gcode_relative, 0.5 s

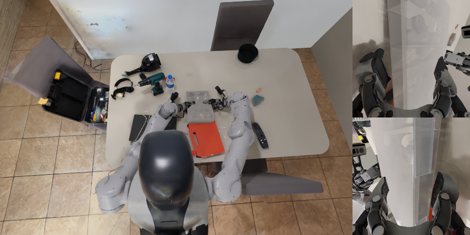R 544 -278 56, 17 78 -61, -21 -57 -79, 77. L 545 -159 59, 36 -70 -62, 21 -58 79, 78. Camera 55 -39 1241, 32 -1 -95, -5 -100 -1

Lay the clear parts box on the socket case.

T1 G91 G1 X-1.6 Y0.8 Z24.2 A-0.1 B-10.1 C-0.3 S77.2
T2 G91 G1 X-2.4 Y-0.9 Z25.0 A-0.4 B-10.1 C0.3 S77.2
